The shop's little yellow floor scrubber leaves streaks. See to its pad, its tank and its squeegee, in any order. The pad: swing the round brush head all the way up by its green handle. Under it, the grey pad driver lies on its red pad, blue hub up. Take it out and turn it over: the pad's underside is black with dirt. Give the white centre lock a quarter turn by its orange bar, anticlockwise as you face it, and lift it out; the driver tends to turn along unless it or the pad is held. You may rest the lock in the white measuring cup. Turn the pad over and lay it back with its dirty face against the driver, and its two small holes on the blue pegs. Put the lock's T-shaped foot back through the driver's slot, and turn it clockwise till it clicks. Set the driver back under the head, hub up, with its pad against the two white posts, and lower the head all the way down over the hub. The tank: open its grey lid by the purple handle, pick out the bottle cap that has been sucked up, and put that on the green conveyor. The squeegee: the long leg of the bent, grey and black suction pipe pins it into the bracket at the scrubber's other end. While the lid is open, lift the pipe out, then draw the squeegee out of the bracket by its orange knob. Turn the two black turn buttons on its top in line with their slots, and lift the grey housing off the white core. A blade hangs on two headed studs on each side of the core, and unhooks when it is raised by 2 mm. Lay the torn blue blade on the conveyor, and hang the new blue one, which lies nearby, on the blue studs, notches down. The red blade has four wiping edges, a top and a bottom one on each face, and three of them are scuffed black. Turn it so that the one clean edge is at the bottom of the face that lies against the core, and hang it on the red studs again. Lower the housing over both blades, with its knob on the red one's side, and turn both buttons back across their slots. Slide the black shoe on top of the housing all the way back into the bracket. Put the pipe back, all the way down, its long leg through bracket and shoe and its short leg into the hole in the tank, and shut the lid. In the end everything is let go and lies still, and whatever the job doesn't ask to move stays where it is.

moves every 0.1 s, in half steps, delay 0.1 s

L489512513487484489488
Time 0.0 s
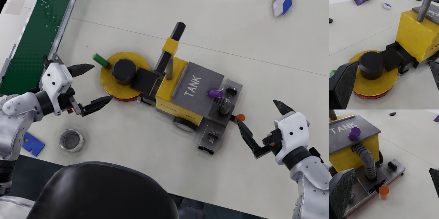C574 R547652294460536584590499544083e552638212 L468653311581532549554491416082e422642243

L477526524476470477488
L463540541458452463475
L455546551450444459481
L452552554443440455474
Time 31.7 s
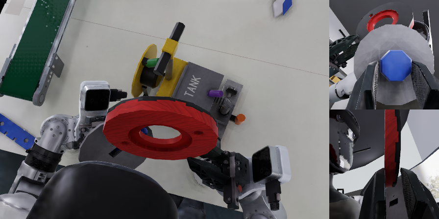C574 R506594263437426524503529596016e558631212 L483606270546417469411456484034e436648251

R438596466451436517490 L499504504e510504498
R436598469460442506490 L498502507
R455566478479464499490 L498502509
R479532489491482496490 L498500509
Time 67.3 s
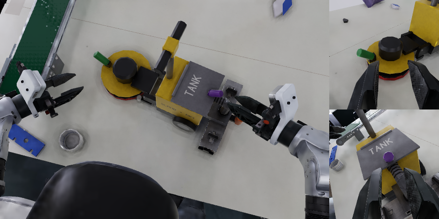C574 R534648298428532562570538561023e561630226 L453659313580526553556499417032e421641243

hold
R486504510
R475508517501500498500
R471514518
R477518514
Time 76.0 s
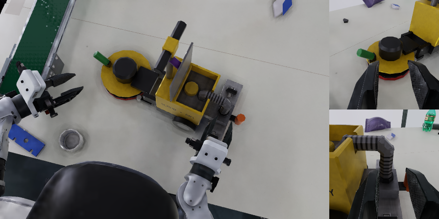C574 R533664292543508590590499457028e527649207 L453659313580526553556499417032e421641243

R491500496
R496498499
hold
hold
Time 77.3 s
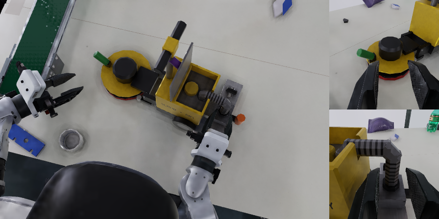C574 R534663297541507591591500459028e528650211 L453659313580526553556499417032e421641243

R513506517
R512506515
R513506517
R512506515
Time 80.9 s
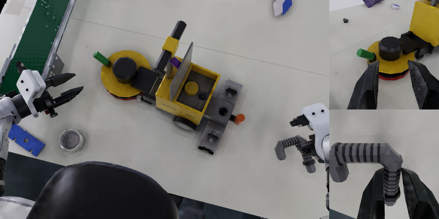C574 R583678276498600508595500531018e564616237 L453659313580526553556499417032e421641243

R542540469483494490490
R531536486494500493490
R525518494500504494490
R523504494500504494490
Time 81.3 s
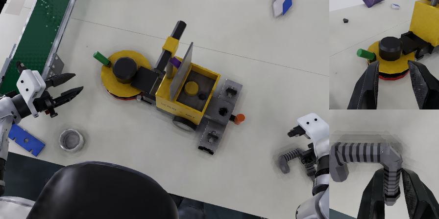C574 R586687272499600496593502537018e561620243 L453659313580526553556499417032e421641243

R521494495500504494490
R519492495500504494490
R517492496500504494490
R517492496500504494490
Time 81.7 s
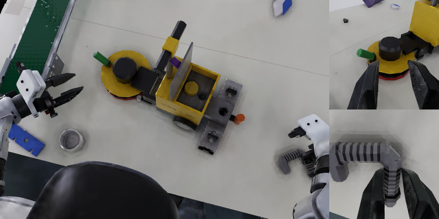C574 R587687271500600496593501537018e560621244 L453659313580526553556499417032e421641243

R514494497
R512496497
R506496499
R504496501
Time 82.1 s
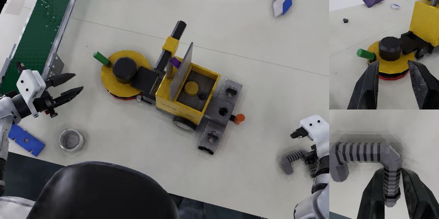C574 R589687271503600496593499536018e561620244 L453659313580526553556499417032e421641243

hold
hold
hold
hold
R498500500500500502514
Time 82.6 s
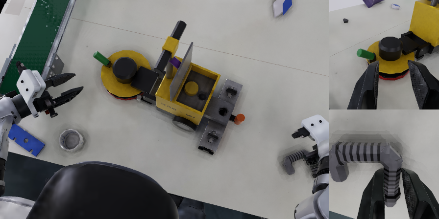C574 R589687271503600496593499535018e561620244 L453659313580526553556499417032e421641243

R498500500500500502512
R498502500500500500509
hold
hold
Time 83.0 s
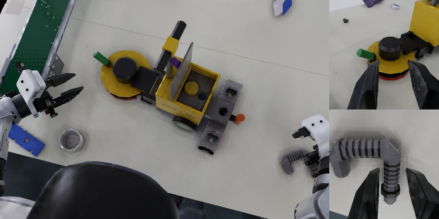C574 R589686271503600496594499535028e561619243 L453659313580526553556499417032e421641243

hold
R497478503
R497454503
R473442517506492507500
R444446531509484512500
R413444549517478518500
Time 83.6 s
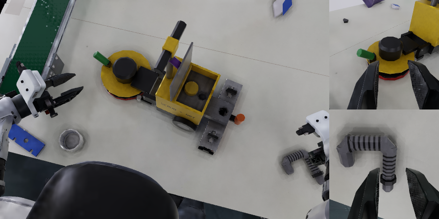C574 R587678273502600499592499540028e563615241 L453659313580526553556499417032e421641243

R393438565522474521500
R382434570524472523506
R378432571527472524506
R379430566529472526506
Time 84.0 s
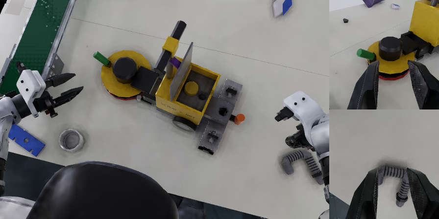C574 R567668284488599511584504554033e564611240 L453659313580526553556499417032e421641243

R381430566529474526500
R372434566532472529500
R368440565533470531500
R365448562536468534500
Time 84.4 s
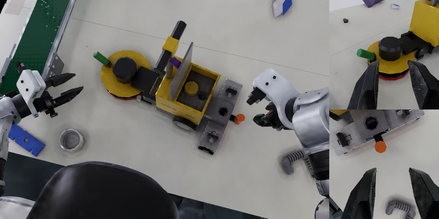C574 R549659294473594522574505567036e563611243 L453659313580526553556499417032e421641243

R367452561538466534500e475540531
R377464552537466532500e474546527
R396476545536470528500
R445482528525482516500
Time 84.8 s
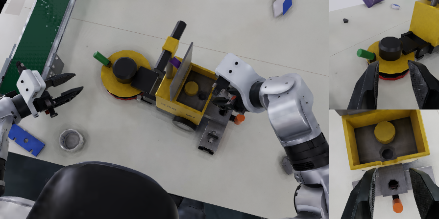C574 R524654304448579532557504582036e559617248 L453659313580526553556499417032e421641243

R473486517515492509500
R498490509507500502500
R499492504
R497492503
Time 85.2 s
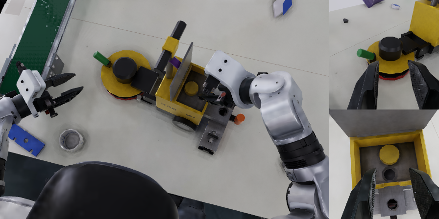C574 R521653306445576534553501584036e558619249 L453659313580526553556499417032e421641243

R497492503
R499494502
R498496500
hold
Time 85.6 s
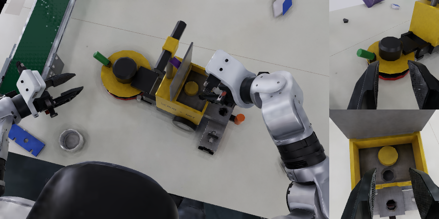C574 R521652306444575535554501584036e558620249 L453659313580526553556499417032e421641243

hold
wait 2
R489520505502490500500
R482534509501482498500
R486538510501484496500
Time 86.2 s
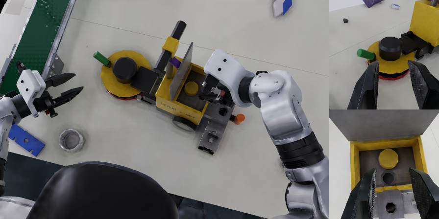C574 R520653307443574534551500586036e558620249 L453659313580526553556499417032e421641243

R492534508499488496500
R490526509501492498500
R491520506500494498500
R491516506
